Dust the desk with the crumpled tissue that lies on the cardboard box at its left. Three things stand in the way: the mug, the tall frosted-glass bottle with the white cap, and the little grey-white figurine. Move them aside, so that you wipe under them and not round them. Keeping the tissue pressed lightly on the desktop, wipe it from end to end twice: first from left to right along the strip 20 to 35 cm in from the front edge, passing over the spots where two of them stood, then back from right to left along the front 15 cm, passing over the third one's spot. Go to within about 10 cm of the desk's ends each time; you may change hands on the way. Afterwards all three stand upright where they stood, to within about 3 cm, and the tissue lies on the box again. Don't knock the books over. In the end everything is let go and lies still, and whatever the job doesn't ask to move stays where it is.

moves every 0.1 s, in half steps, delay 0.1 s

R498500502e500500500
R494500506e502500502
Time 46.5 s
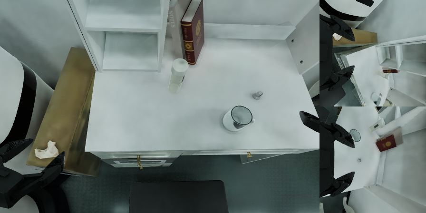C566 R631632309477560577596500528093e621620191 L435632277527559576594499467093e473611169

R487500513502500500500e504500502
R479500521504498500500e504500504
R474502526504498502500e506500506
R468502530506498502500e508500507
R462504532e508500507
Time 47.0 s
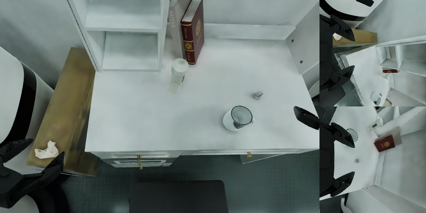C566 R626632315477557579596499528093e622620192 L435632277527559576594499467093e473611169

R456506533504498502500e511500509
R450504533506498504500e511500509
R446508529e513500509
R442510528502500502500e515500513
R437510524502500504500e515500513
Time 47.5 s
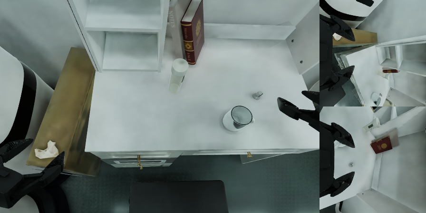C566 R614633323477553581596499527093e625620194 L435632277527559576594499467093e473611169

R437512518500500504500e513500513
R437516512498502504500e515500515
R434518506496502502500e515498513
R438520500496502502500e515498513
R439522492494502502500e515498511
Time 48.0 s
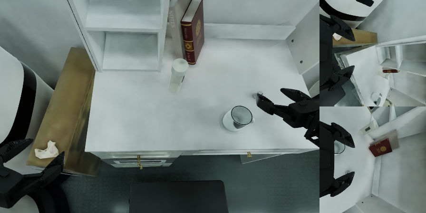C566 R598637326478554582597502524093e628620198 L435632277527559576594499467093e473611169

R443528485490502501500e515498513
R447528479490502501500e513498513
R452528475490502499500e513498509
R456530471488502497500e513496509
R462530468488500497500e513496509
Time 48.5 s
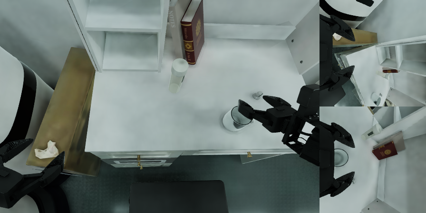C566 R586644320482561577598504520093e631619201 L435632277527559576594499467093e473611169

R468530466490500497500e512496505
R476528465490502497500e512496505
R478526463488502497500e510498507
R484522467490500495500e508498507
R486518473492500495500e506498508
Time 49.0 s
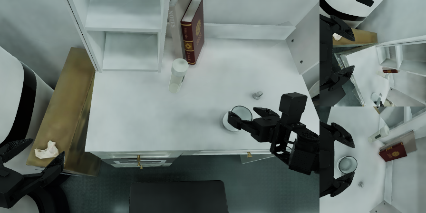C566 R580650312486569571598502518093e634618202 L435632277527559576594499467093e473611169

R491516477492500496500e506498506
R493510482e504498504
R497506490498500498500e502500502
R498504494e500500502
hold
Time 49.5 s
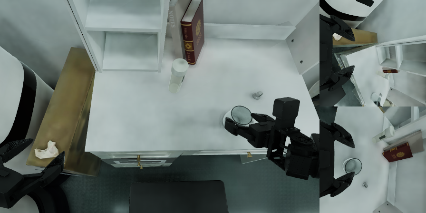C566 R579653308487572569598501517093e635618203 L435632277527559576594499467093e473611169

hold
hold
hold
R500512502500500500460
R498522506500500500460
R498528504498500498460
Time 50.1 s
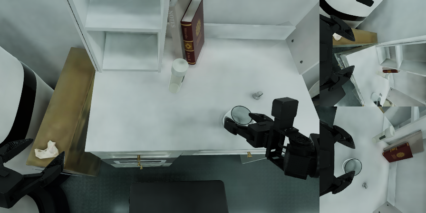C566 R579655309487572569598501517069e636618203 L435632277527559576594499467093e473611169

R498528504498500500473
R498514504500500500487
R500514502500500500494
R498516504
R500518502
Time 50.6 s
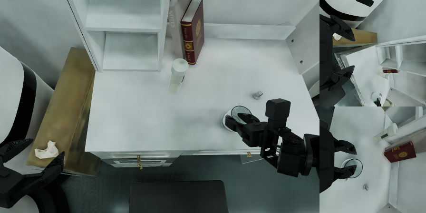C566 R579659310487572568598501517042e636618203 L435632277527559576594499467093e473611169

R500512500
R500510500
R500510500
R500512500
R500512502
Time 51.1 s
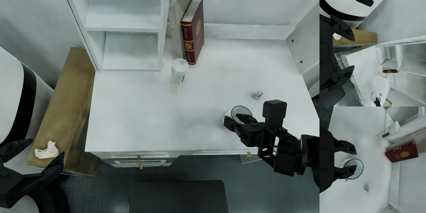C566 R578662311487572568598501517042e637617203 L435632277527559576594499467093e473611169

R500512502
R498506500
hold
hold
hold
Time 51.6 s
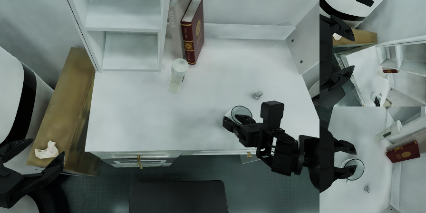C566 R578664311487572568598501518042e637617203 L435632277527559576594499467093e473611169

hold
R500498502500500500460
R500498502500500500460
R500500500500500500469
R500502498500500500488
R500502498500500500490
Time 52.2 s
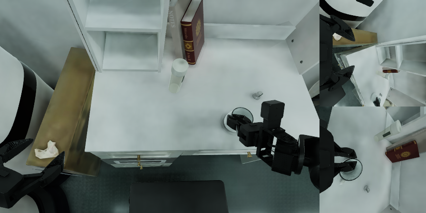C566 R578663311487572569598501517010e637617203 L435632277527559576594499467093e473611169

R500502498500498498490
R500502498500498498490
R503484512
R503466524500502500490
R507466556
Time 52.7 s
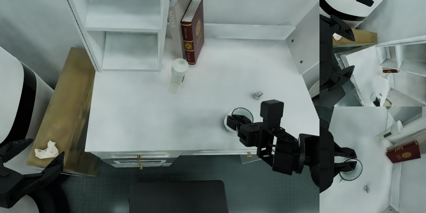C566 R579662312488573567598500518010e636618206 L435632277527559576594499467093e473611169

R509478578504504502490
R513490583502506500490
R507490554
R507488554
R508494566502502502490
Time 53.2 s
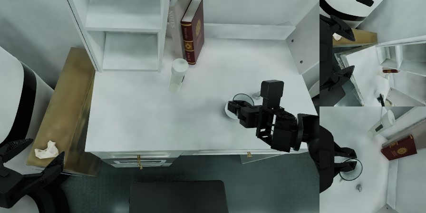C566 R580661326489573567599500516010e631620218 L435632277527559576594499467093e473611169

R511488581504506502490
R507488554
R503488554
R506494568502502500490
R511490581502504500490
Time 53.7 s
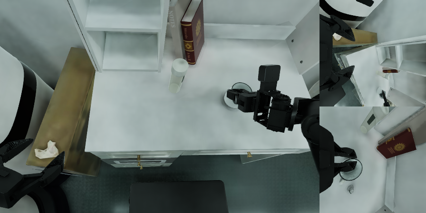C566 R583661341491573568599500513010e629619229 L435632277527559576594499467093e473611169

R505488554
R505488554504504500490
R506492568
R509488580502504500490e498474564
R507486556e503480544
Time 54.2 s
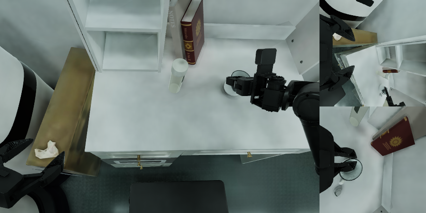C566 R584661357492573568599501510010e627616242 L435632277527559576594499467093e473611169

R507488554502504500490
R508492566
R509488582504504500490
R507486556
R503488552
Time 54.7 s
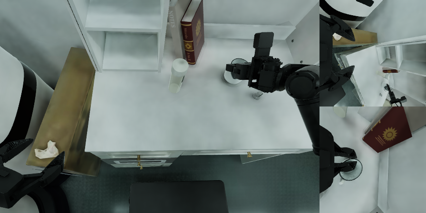C566 R587661370495573568600500508010e625610254 L435632277527559576594499467093e473611169

R506492566502504502490
R511486575504506500490
R505486554e497466542
R503490544e500468536
R509496542
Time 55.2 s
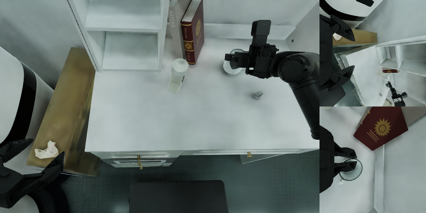C566 R588661383495573569600501506010e622604263 L435632277527559576594499467093e473611169

R508494540502502500490
R502492534
R500490528
R501490524
R499490518
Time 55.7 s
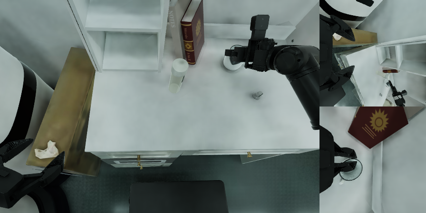C566 R589662389496573568600501505010e620599268 L435632277527559576594499467093e473611169

R499492514
R499496510
R499498510502502500490e506490508
R499500510e506488508
R505500510
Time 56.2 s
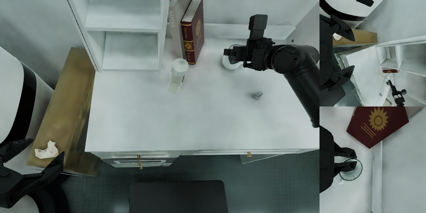C566 R588663391496573569600501505010e619598270 L435632277527559576594499467093e473611169

R504500506
R504500502
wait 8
R500498500500500500540
R500496500500500500540
R498470492500500500540
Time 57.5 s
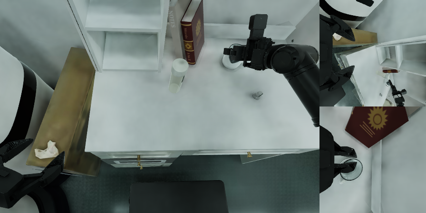C566 R590664391497572569600500504035e621598269 L435632277527559576594499467093e473611169

R497444486500500502525
R496414470504502502512
R497402450504504502505
R493418450504502504500
R498438462504502504500e525512476
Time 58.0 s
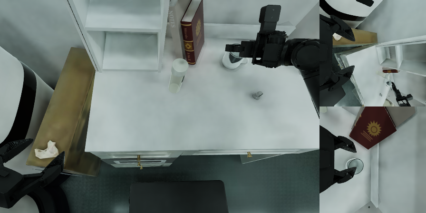C566 R590645382499572570600500502059e626600265 L435632277527559576594499467093e473611169

R497470478e517504489
R498488496
R496498500
R494496500
R494496500
R494496500
R496496500
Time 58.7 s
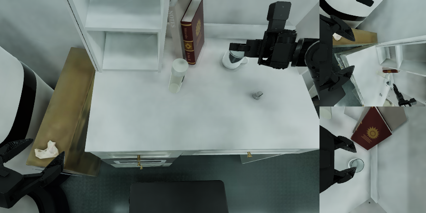C566 R590642379499571570600500501059e628601263 L435632277527559576594499467093e473611169

R496496500
hold
hold
hold
R512510495502502500500e509506489
R543536479504508500500e530518464
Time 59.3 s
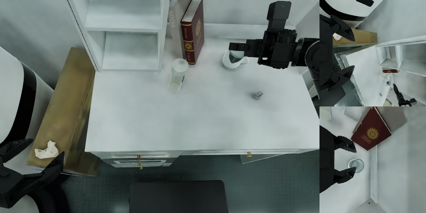C566 R590641379498570571600501501059e631603259 L435632277527559576594499467093e473611169

R581570453504514498500e556530430
R606594423502516498500e576532401
R608598397504514498500e587522380
R597588380504510496500e590506370
R574574373502504496500e583486379
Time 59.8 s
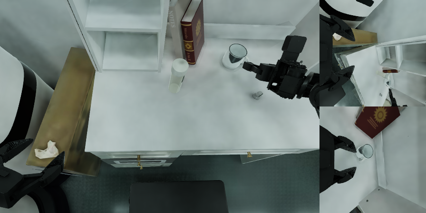C566 R614659361509565575599501487059e646606240 L435632277527559576594499467093e473611169

R549556381502500498500e572474395
R530540398e555470420
R512526431e533478454
R504514470e513490481
R502506492
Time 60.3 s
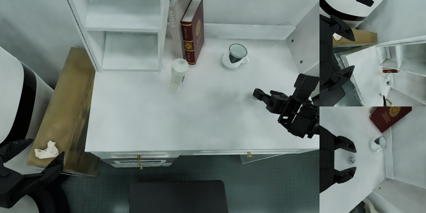C566 R621667342509564576599500487059e659602222 L435632277527559576594499467093e473611169

hold
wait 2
R500512502
R500522504
R500526504
R500526506
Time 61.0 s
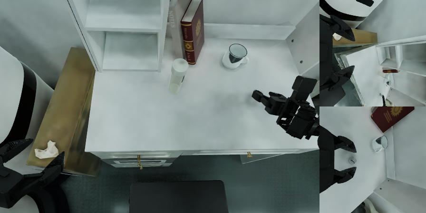C566 R621670342509565576599500488059e658603222 L435632277527559576594499467093e473611169

R500516504
R500514502
R502514504
R500518504
R500510502
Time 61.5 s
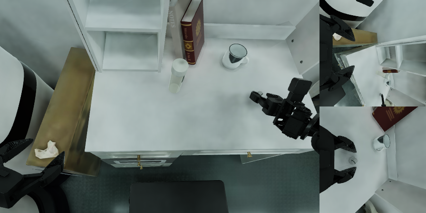C566 R622674343509565576599500488059e656604222 L435632277527559576594499467093e473611169

R500508502
R500510504
R500512502
R500512502
R500510502
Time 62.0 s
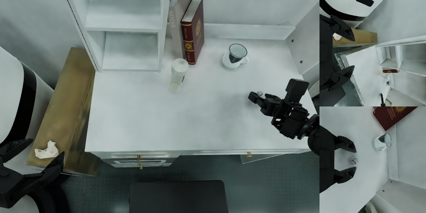C566 R622676344509565576599500488059e655605223 L435632277527559576594499467093e473611169

R500506502
hold
hold
hold
hold
R500500500500500500460
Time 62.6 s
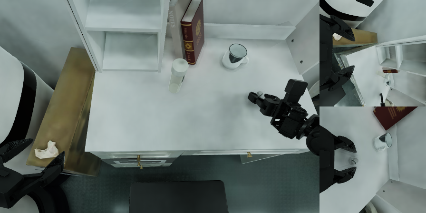C566 R622677344509565576599500488059e655606223 L435632277527559576594499467093e473611169

R500500500500500500460
R500500500500500500464
R500500500500500500483
R500500500500500500490
R500500500500500500490
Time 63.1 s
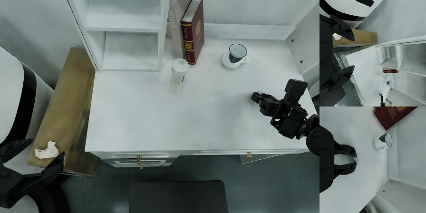C566 R622677344509565576599500488024e655605224 L435632277527559576594499467093e473611169

R500500500500500500490
R507482512
R513464523
R527468548502504500490
R536486562502506500490
R538498566
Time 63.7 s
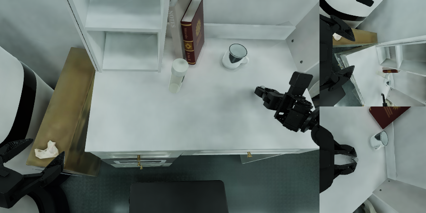C566 R626673352510565576599501486024e655605228 L435632277527559576594499467093e473611169

R525496543
R525496543502504500490
R529502552500504500490
R538500564500506498490
R525496545
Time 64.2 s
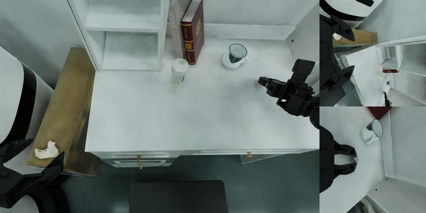C566 R634673365513564575598500483024e651605238 L435632277527559576594499467093e473611169

R521498543500504500490
R529502554
R536496562500504500490
R527496542
R518500535
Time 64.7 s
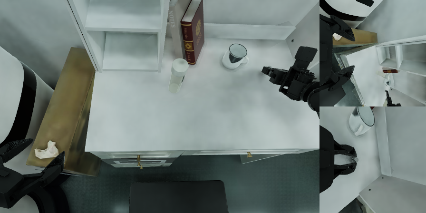C566 R640673377515564575598500480024e646603248 L435632277527559576594499467093e473611169

R518506531500502500490
R518502531
R514502525500504500490
R511502519
R509502515
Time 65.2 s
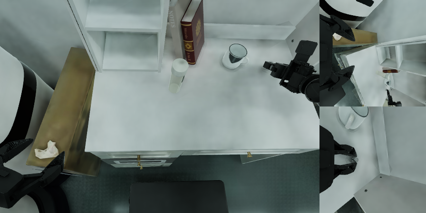C566 R644674384516564575598501478024e642601255 L435632277527559576594499467093e473611169

R507500510
R504502506
R500508504
R502512502
R500510502
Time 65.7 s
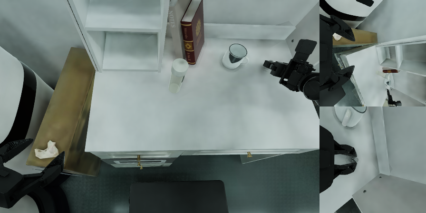C566 R645676385517564575598500478024e640601257 L435632277527559576594499467093e473611169

R502510502
R500506502
hold
hold
hold
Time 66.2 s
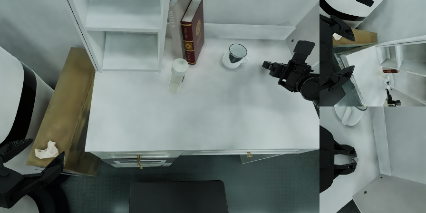C566 R645677386517564575598500478024e639601258 L435632277527559576594499467093e473611169

hold
R500500500500500500538
R500498500500500500538
R500498500500500500530
R500498500500500500512
R500476492
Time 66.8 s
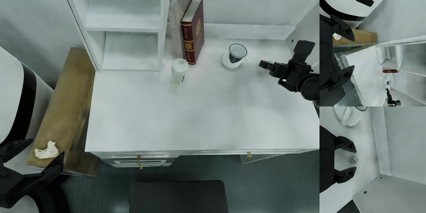C566 R645677386517564575598501478060e640601256 L435632277527559576594499467093e473611169

R499456486
R488430475
R478418461498496500500
R465414454498494500500
R463414450498494500500
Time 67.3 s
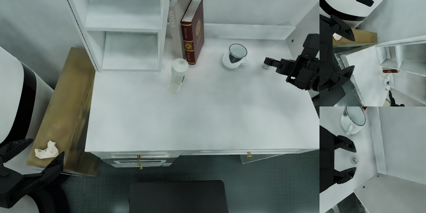C566 R641660378516566574598500479061e649599250 L435632277527559576594499467093e473611169

R457420447496492502500
R461420448496492500500
R470436462498494500500
R476452471
R491476483
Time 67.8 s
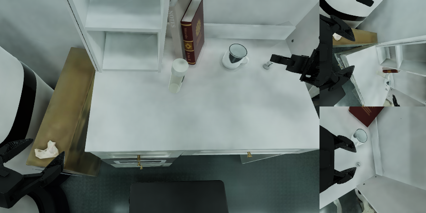C566 R632643366512568572599500484061e656597244 L435632277527559576594499467093e473611169

R498492494
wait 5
L500500504e500500502
L505500516504500498500e498504506
L510498533508498496500e499508512
L517498551510498493500e497512520
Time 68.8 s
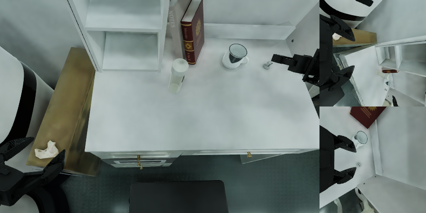C566 R631642366512568572599500484061e656596243 L435632280527557578595499468093e473612171

L524496565511498491500e496516528
L531494578515496489500e496518532
L538492590515496487500e494520538
L546490595515496485500e493520545
L554486603515496485500e493522551
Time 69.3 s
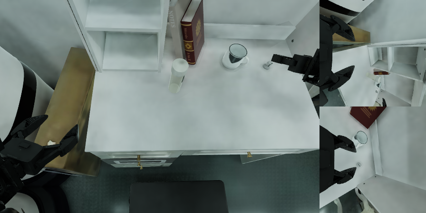C566 R631642366512568572599500484061e656596243 L443630301528543586596494472093e472616179

L563486604513496483500e495522554
L573484608513496483500e494520559
L581484607511498483500e494518562
L592484603507500482500e492516567
L598484598503500484500e492514569
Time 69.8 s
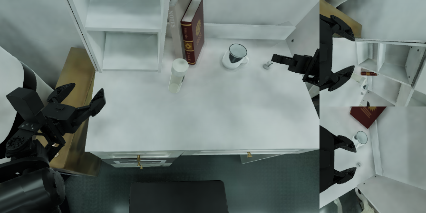C566 R631642366512568572599500484061e656596243 L460626328529530591595482476093e470621194

L606486590499500486500e492510571
L611488581497502488500e494508570
L615492571496504492500e494504570
L616496561492504496500e494500570
L617500547490506499500e494498570
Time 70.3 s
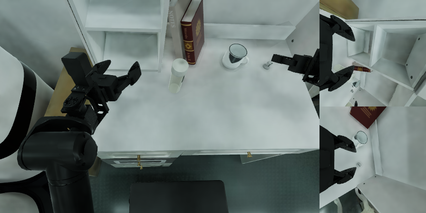C566 R631642366512568572599500484061e656596243 L487624348530531590594472478093e469622211

L614500535488506503500e494494566
L606508526488506507500e494492564
L599508516489508511500e496490560
L591514506487506515500e496488558
L578512501489506517500e495486554
